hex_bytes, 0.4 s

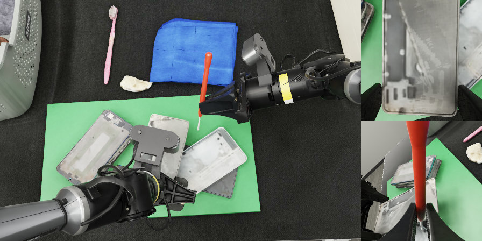R 23 742 347, -94 32 -6, 16 62 77, 10. L -76 789 212, 5 95 32, 97 3 -23, 76. Camera 854, -3 92 39, 100 3 0

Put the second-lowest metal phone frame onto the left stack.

7FD80B7FA7FD7F7804FFF7CF58E7EF71C80CA496B8
